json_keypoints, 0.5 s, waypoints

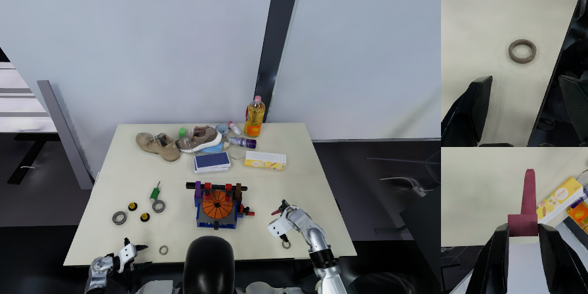R 307 -251 208, 56 2 -83, 59 69 42, 23. L 157 255 37, 45 -74 -49, -86 -51 -1, 59. Camera -84 -17 987, 66 2 -75, 7 -100 3
{"right": {"points": [239.0, -253.6, 307.1, 293.9, -266.0, 199.0, 319.3, -236.4, 217.0]}, "left": {"points": [102.6, 344.1, 96.7, 123.2, 234.8, 37.0, 190.5, 275.2, 37.9]}}

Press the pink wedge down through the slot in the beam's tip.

{"right": {"points": [277.7, -181.1, 327.7, 365.8, -191.0, 246.3, 368.8, -171.5, 249.5]}, "left": {"points": [102.7, 344.0, 96.6, 123.6, 234.9, 36.9, 190.1, 274.6, 37.8]}}
